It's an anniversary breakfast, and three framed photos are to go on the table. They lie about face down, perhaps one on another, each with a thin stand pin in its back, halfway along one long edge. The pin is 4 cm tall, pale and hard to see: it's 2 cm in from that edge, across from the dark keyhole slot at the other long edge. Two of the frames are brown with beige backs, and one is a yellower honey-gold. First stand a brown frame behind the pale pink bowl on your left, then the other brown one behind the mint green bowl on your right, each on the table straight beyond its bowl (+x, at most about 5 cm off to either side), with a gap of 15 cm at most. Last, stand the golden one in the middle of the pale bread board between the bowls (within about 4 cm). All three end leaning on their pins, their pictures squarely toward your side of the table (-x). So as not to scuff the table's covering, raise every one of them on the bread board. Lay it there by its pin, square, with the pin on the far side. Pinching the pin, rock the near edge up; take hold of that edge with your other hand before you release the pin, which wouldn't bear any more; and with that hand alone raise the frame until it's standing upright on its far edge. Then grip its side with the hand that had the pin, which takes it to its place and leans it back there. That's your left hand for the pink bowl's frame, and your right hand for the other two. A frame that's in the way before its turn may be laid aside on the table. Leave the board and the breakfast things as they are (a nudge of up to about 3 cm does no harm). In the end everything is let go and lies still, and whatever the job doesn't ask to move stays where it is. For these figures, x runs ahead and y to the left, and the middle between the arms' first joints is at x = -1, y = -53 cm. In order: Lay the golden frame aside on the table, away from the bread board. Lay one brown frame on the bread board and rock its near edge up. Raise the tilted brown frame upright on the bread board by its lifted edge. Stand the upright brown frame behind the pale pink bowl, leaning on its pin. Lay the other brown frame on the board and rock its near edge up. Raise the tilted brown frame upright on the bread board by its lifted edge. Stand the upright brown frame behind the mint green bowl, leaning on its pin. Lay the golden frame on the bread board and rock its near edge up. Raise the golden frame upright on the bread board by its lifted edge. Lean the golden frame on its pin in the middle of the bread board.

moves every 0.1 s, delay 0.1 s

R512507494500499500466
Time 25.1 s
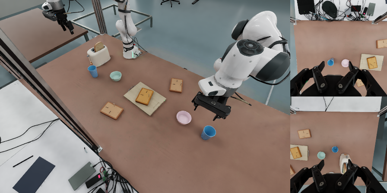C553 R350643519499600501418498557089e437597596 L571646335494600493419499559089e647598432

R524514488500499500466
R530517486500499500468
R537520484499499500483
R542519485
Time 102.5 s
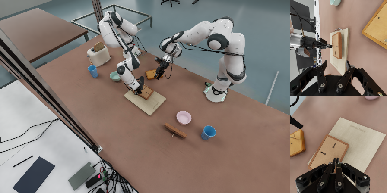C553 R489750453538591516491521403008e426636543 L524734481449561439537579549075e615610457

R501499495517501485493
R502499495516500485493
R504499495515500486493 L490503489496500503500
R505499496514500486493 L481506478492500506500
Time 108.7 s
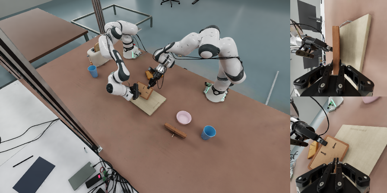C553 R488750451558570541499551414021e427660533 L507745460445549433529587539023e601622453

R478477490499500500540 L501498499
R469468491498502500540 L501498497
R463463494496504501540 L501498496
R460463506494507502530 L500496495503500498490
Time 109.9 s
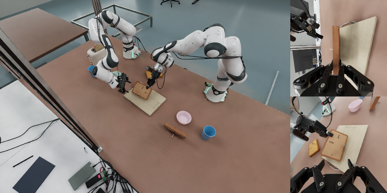C553 R466736457563576517478538410087e409634553 L505741457450562440537578550023e607616448

R490486518490509504500 L495490492518501488490
R489486517489509504500 L492489491519500489490
R489486516489510504500 L491490491519500489490
R489486515489510504500 L488492492519500489490
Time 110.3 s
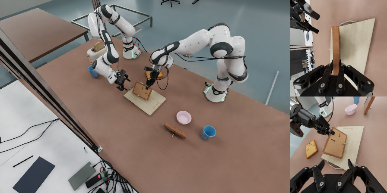C553 R464734460564577505470531410087e408626562 L504739454460577451546564562023e611613442

R489487515489510504500 L487493493519500489490
R490488514489509504500 L486494493519500489490
R490488514489509504500 L485496493519500490490
R491489513489509504500 L483498493519500490490
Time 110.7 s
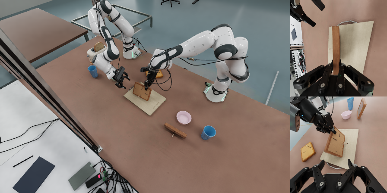C553 R462732462564576490461522411087e406621570 L503735449472590466554544572023e614612436

R491490512490509504500 L481500493520500490490
R492491511490509504500 L479503494521500490490
R492492510490509504500 L478506494520500490490
R494494508490509504500 L478507494519499490490
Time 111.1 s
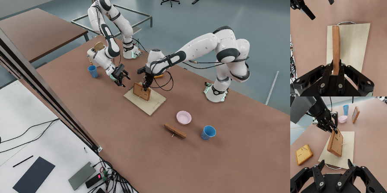C553 R462730463564574479454515412087e405618576 L501733446481596478558529576023e614613431

R495495507490509504500 L479508496519499490490
R497497506490509503500 L480507498517498491490
R499497504489509502500 L480507498516498492490
R506504498490508502500 L482506499514498494490
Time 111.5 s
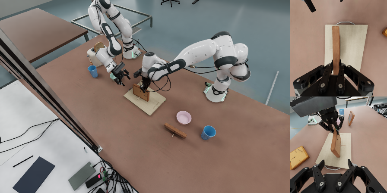C553 R461730465561572466446506416087e402618579 L498734443492599492560511579023e611619423

R513510491491506500500 L484505499513498495490
R519515486494504499500 L486505500511498496490
R521516483495503499500 L488505501510499497490
R517513483496502500500 L489505501508499498490
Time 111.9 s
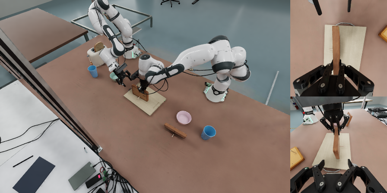C553 R465736464559570460442503419087e400621577 L496734442496600499560503580023e608622420

R513509482497501500500 L491505502507498499490
R509505482497501501500 L492505502506498499490
R505503482497501501500 L493505502506498499490
R504501483496502501500 L493505502506498499490
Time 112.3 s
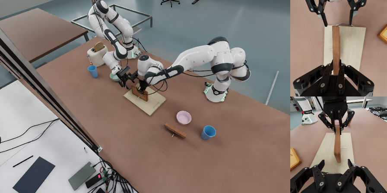C553 R469740462560570461442503418087e399625572 L496734442497600500561502580023e608623420

R502499485496501501500 L493505502506498500490
R502499486496501501500 L493505502506498500490
R502499486497501501500 L493505502506498500490
R503500486497501502500 L493505502506498500490
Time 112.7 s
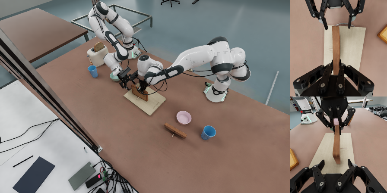C553 R471742461560570460442503419087e399627569 L496734442497600500560502580023e607624420

R504500486497501502500 L493505502506498500490
R503498487496501502500 L493504501505499500490
R501495488496502501500 L494504501504499500490
R499494489496502501500 L496503501
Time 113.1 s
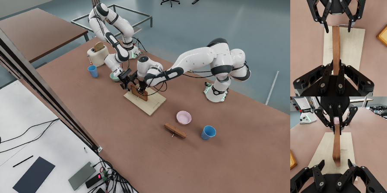C553 R473744460560570460442503418087e400629567 L494735442497600504559499580023e607625418

R497493490497501501500 L498501502
R497492491497501501500 L500501502
R497492491497501501500 L501500502
R498492491497501501500
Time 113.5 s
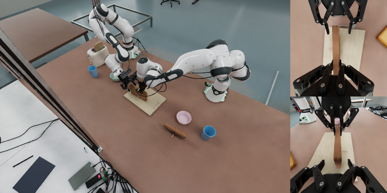C553 R472744459559570460442503419087e400629567 L494735442496600505559498581023e607626417

R498492492497501501500
R498492492497501501500
R498492492497501501500
R498492492497501501500
R498492492497501501500
R499493493497501501500
R500494495
R501496497
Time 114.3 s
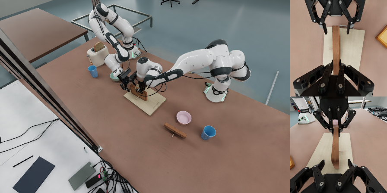C553 R472743458559569458441501419087e400629567 L494735442497600506559497581023e607626417

R501498499
R501498499
R501498499
R501498499
R501498499
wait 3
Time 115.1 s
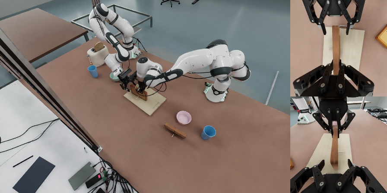C553 R472742457558569457441500419087e400629567 L494735442497600506559497580023e606626417

hold
hold
R500500501500500500460
R500500501500500500460
R499500501500500500460
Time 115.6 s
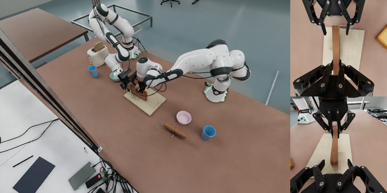C553 R472742457558569457441500419070e400629567 L494735442497600506559497580023e606626417

R499500501500499500460
R499500501500499500460
R499500501500500500460
R499500501500500500471
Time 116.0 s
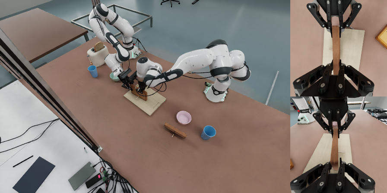C553 R472742457559569457441500419023e400629567 L494735442497600505559497581024e606626417

R498500500500500500478
R498500500500500500478
R498500500500500500478
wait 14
L500498500500500500540
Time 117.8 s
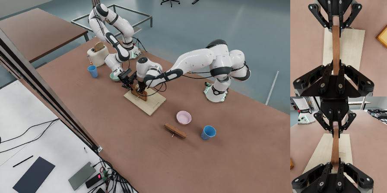C553 R472742457559569457441500419023e400629567 L494735442497600505559498581024e606626417

L500495500500500500540
L501485500500500500540
L501474498500500500533
R505500501 L504463493500500500521
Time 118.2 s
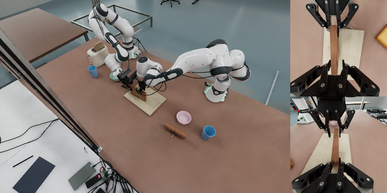C553 R470742457558569457440500420023e399630567 L494733443497600505559498580057e607625418

R507500502 L506455488500500500509
R507490502 L515460476
R506480502 L523468466
R506478502 L524482468
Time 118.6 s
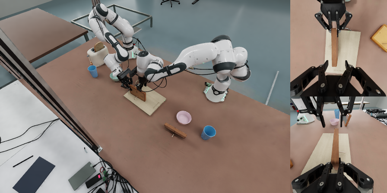C553 R470742457558569457440500420023e399629568 L495723442497600504559499581066e611621419

R493476507 L530492465
R480479513 L534497465
R476484516502499502490 L530499470
R469488521503499503490 L531497468
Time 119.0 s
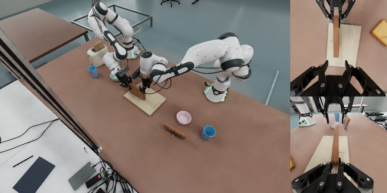C553 R467736456560566455440500420023e397628572 L504719431499600505559497581066e619615418

R466493524503499504490 L532496466
R472495523502498504490 L528495470
R470496524502498504490 L530494467
R469496524502498504490 L531493465
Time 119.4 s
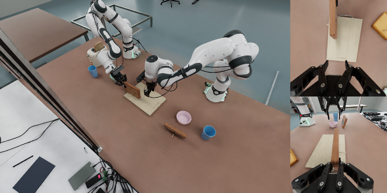C553 R457735459560566455440501420023e394626579 L511719424499600505559496581066e625611418

R474497522502498504490 L527494469
R471497523502498504490 L529494467
R469497523502498504490 L530493465
R474497521502498504490 L526493470
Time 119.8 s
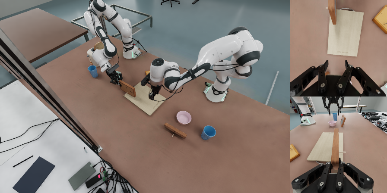C553 R445735464560566455440500420023e391626587 L521718414499600506559495581066e633607419

R470497522502498504490 L527493467499500503500
R467497523503498504490 L527493467498500503500
R474498520503498503490 L522493472498501503500
R470497520503498503490 L520493473498501503500
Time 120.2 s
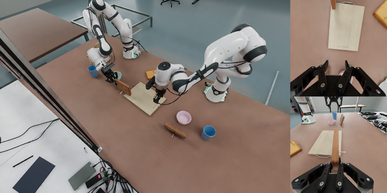C553 R434735469560567455440500420023e390625593 L529717406499600507558495581066e638603422

R467497519502498503490 L519493475498501503500
R472497515502498503490 L514494479498501503500
R468497516502498503490 L512494480498501503500
R465498517503498503490 L511494481498501503500
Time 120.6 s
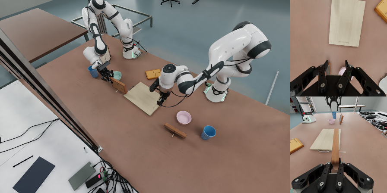C553 R425734472560566455440500420023e389625598 L534717402499600507558495581066e641601425

R471498514503498503490 L507494485498501503500
R467497515503498503490 L506494486498501503500
R464497516503498504490 L504494487498501503500
R471497514502498503490 L502494489498501503500
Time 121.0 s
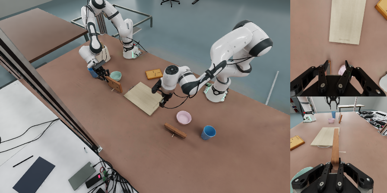C553 R413735477560567455440500420023e388625603 L537717399499600507558495581066e642600427

R467498515502498503490 L501495490498501503500
R465499516502498503490 L500495491498501503500
R471499514503498503490 L499495492499501503500
R468501514503498502490 L498495492499501503500
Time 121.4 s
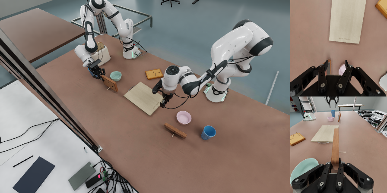C553 R404735480559567455440500420023e387626606 L538717398500600506558495581066e642600428

R467502514502498502490 L498495492499501503500
R474501511502498502490 L498495493498501503500
R473503510 L498495493498501503500
R474504509502498500490 L498495493498501503500
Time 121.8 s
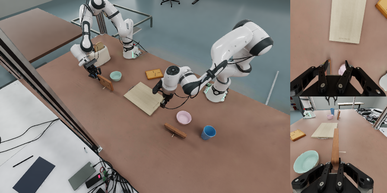C553 R392738485558569456439500420023e387626608 L538717398500600506558495581066e642600428

R482503505502498499490 L498495493498501503500
R488508500503498498490 L497494493499501503500
R495512494504498497490 L499495494499501503500
R501512490503498497490 L500497495
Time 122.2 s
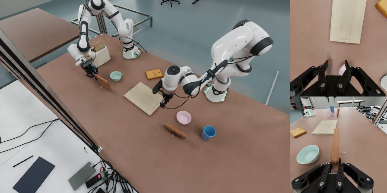C553 R385741489558570458440502420023e386628607 L538716397498600506559496581066e643600429

R503512486506498494490 L500498497
R503510485507498493490 L499499498
R502507485508499493490 L499498498
R500505484508500493490 L498498498
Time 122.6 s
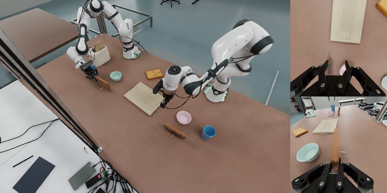C553 R384745488562569463442508419023e383631603 L538716396497600505559497581066e643600430

R501504484509500493490 L498498498
R502501486508500494490 L498498498
R501500486509500493490 L498498498
R501500487510500493490 L498498498
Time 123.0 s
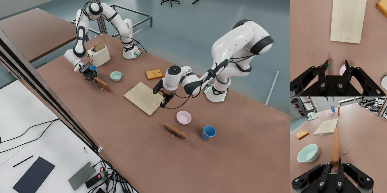C553 R383747486566568467442517420023e382635599 L538716396497600505559497581066e643600430

R502500487510500493490 L499498498
R502500487509500494490 L500499499
R503500487508500495490 L500499499
R503500488507500496490
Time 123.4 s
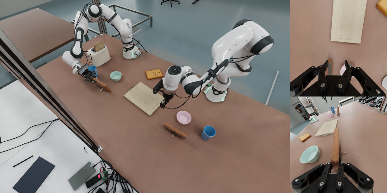C553 R383747485569566472443526422023e381637595 L538715396497600505559498581066e643599430

R504500489505500497490
R504500490504500498490
R505500491
R505500492
